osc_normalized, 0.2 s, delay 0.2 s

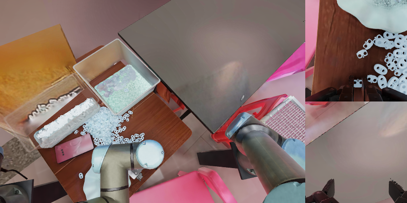R 375 -570 468, 47 -1 -88, 3 100 0, 88. L 88 -28 21, 0 1 -100, 78 62 0, 15. Camera 81 3 793, 31 -13 -94, -17 -98 8

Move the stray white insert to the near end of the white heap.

[0.000, 0.000, 0.000, 0.000, 0.000, 0.000, -1.00, -0.010, 0.008, -0.005, -0.012, -0.002, 0.019, 1.00]
